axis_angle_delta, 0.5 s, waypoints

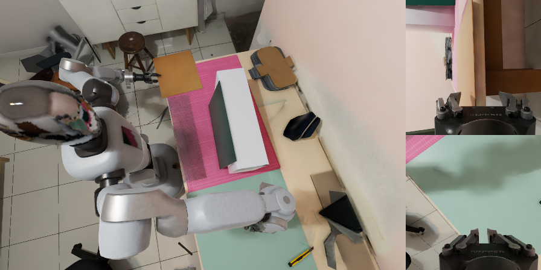R 452 -455 390, -13 -36 -92, 86 -51 8, 15. L 212 592 -8, 96 -14 -23, -23 3 -97, 69. Camera 319 -267 1168, 7 28 -96, 97 -25 0

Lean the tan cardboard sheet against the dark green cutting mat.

right rotation: -0.82 0.32 0.48 0.1; gripper: 1.7
left position: 0.4 -0.1 1.4; rotation: -0.11 -0.99 -0.01 13.7; gripper: 3.0
